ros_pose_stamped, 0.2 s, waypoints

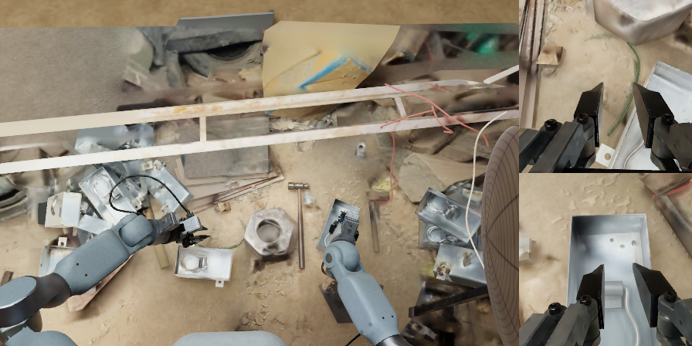R 505 -352 103, 58 -24 -78, -38 -92 1, 26. L 465 115 138, 19 -59 -78, -94 -34 2, 25. Camera 79 -25 1546, 39 -3 -92, -2 -100 2
right_pose: {position: {x: 0.5052, y: -0.3519, z: 0.1029}, orientation: {x: 0.926, y: -0.182, z: 0.325, w: 0.068}}
right_gripper: {position: 0.0256}
left_pose: {position: {x: 0.4652, y: 0.1151, z: 0.1384}, orientation: {x: 0.774, y: -0.541, z: 0.263, w: 0.197}}
left_gripper: {position: 0.0248}

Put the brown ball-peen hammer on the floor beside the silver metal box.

right_pose: {position: {x: 0.5130, y: -0.3341, z: 0.1043}, orientation: {x: 0.931, y: -0.171, z: 0.317, w: 0.062}}
right_gripper: {position: 0.0263}
left_pose: {position: {x: 0.4821, y: 0.1065, z: 0.1479}, orientation: {x: 0.796, y: -0.506, z: 0.272, w: 0.188}}
left_gripper: {position: 0.0255}
